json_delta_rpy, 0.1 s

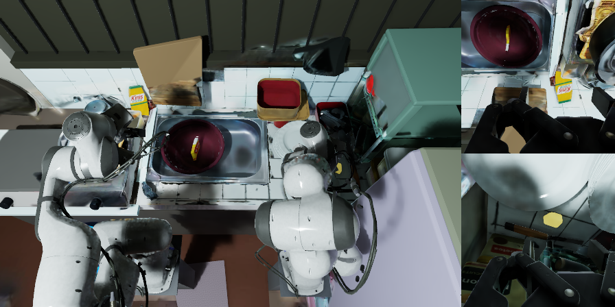R 362 -430 280, 12 -46 -88, 95 30 -3, 80. L 348 359 512, 49 2 -87, 1 100 2, 89. Camera -194 -25 1369, 48 2 -88, 1 -100 -1

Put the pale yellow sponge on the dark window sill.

{"right": {"position": {"x": 3.9, "y": -6.5, "z": -10.9}, "rotation": {"roll": -0.4, "pitch": -0.4, "yaw": -3.0}, "grip": 0.91}}
